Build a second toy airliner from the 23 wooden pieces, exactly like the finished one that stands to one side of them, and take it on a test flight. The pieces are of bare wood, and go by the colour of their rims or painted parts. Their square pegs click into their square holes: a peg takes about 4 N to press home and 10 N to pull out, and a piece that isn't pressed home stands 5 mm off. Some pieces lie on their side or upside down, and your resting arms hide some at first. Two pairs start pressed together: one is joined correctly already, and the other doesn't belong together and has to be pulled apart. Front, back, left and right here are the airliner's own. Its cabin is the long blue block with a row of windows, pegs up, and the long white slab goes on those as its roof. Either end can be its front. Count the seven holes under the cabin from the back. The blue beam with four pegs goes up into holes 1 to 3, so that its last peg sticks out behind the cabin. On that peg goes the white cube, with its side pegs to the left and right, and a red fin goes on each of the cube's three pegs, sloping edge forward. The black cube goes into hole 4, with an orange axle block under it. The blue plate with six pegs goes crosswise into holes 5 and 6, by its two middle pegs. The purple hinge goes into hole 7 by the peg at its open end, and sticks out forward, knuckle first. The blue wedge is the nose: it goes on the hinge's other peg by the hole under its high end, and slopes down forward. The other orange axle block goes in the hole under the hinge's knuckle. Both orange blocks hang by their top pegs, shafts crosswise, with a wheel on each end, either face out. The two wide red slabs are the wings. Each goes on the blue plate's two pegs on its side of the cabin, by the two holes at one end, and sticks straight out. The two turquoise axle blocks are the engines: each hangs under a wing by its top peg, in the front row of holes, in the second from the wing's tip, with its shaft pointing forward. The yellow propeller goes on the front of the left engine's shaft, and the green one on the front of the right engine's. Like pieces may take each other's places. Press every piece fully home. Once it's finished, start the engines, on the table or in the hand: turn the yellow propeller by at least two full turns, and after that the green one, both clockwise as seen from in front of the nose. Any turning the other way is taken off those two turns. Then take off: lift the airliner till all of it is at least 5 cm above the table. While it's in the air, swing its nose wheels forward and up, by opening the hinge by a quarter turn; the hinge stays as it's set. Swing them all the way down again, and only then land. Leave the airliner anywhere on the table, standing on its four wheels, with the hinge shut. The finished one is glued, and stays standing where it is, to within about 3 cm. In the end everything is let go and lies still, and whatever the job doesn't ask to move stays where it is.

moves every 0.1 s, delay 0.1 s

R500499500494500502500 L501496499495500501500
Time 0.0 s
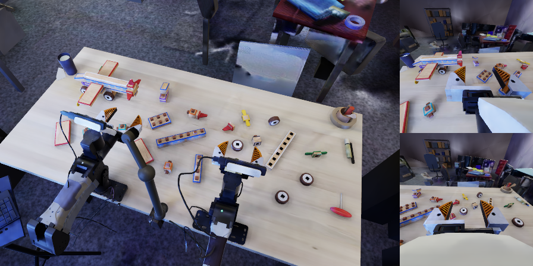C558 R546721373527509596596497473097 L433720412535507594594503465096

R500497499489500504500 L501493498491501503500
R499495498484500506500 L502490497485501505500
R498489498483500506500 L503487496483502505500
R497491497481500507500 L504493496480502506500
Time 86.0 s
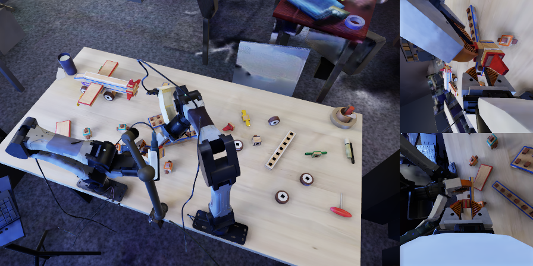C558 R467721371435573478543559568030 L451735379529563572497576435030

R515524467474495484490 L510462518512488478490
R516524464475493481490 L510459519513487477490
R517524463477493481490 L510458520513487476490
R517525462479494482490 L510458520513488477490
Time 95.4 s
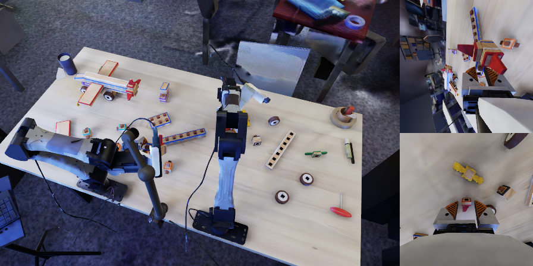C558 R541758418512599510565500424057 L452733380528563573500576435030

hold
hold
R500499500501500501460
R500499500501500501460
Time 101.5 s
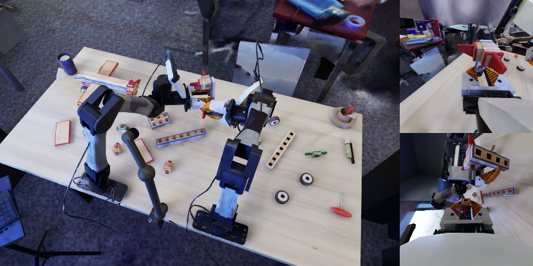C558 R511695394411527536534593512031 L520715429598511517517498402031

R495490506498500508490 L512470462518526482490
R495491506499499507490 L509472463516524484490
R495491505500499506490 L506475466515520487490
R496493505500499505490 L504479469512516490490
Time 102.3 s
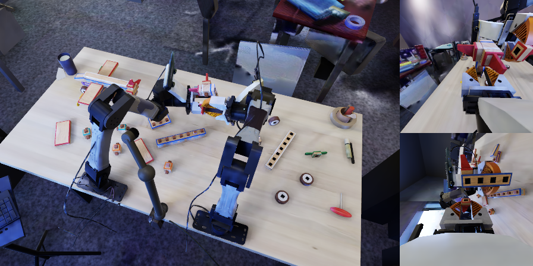C558 R510693396409522535527596510031 L524708418599492492493514401031

L501500477505510497490
L500501479504509498490
L500501482504508498490
L500500485504507498490
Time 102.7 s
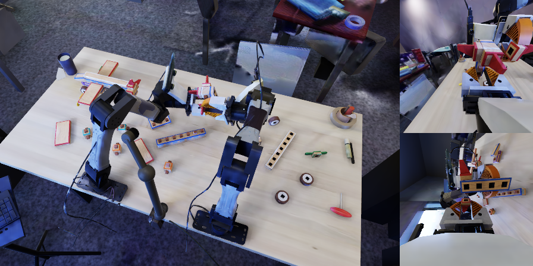C558 R509693396409521535526596510031 L524708415599490488489516402031

L500500487503507498490
L500501487503507499490
L500502488502506499490
L500501490502505499490
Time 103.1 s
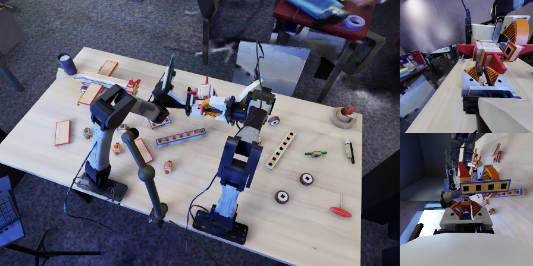C558 R509693396409521535527596510031 L524708414598489485487518402031

L500500493501504499490
L500500496
hold
hold
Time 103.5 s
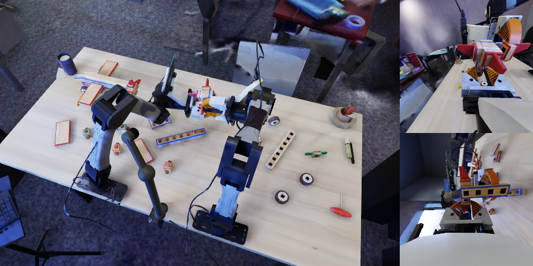C558 R509693396409521535527596510031 L524708411597488481483519403031

hold
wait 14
R498501502
R497503503500501499490
R497503503
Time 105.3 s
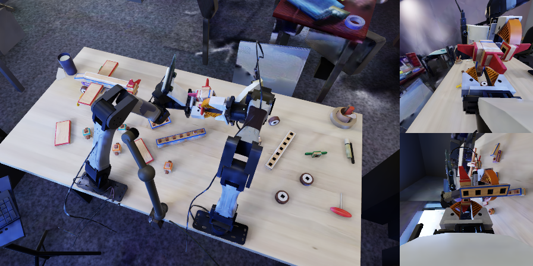C558 R509693396409522535527596510031 L524708411597488481483519403031

R499503501
R499500498
R499499496
R499499495
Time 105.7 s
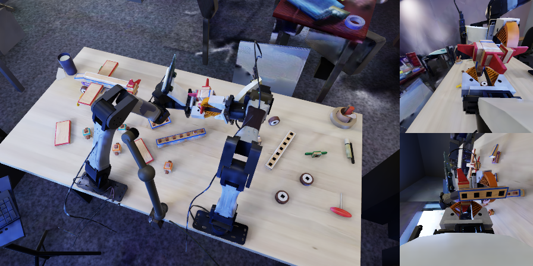C558 R509694398409523535527596509031 L524708411597488481483519403031

R499499495
R499499496
R500499498
hold
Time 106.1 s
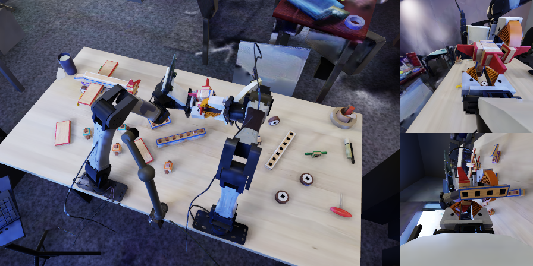C558 R508693397409523535528596510031 L524708411597488481483519403031

hold
hold
R502501503503500499490
R503500506506500498490
R503500506507500498490
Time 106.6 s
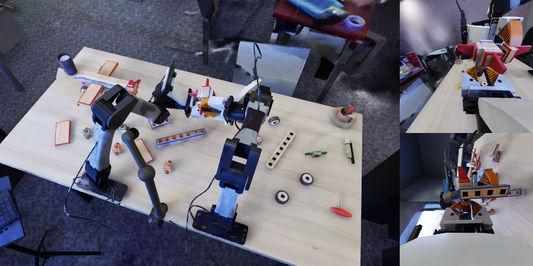C558 R508693397409523536528595510031 L524708411597488481483519403031

R503499508508500497490
R503499509509500497490
R503498507507500498490
R502498504505500499490
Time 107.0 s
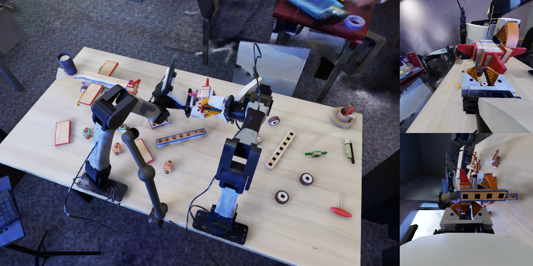C558 R509694399410523537530594516031 L524708412598488481484519403031

R502498503504500499490
R501498502503500499490 L499500498
R501497502503500499490 L499500498
R501497502503500499490 L499500498
R501498502 L499500498
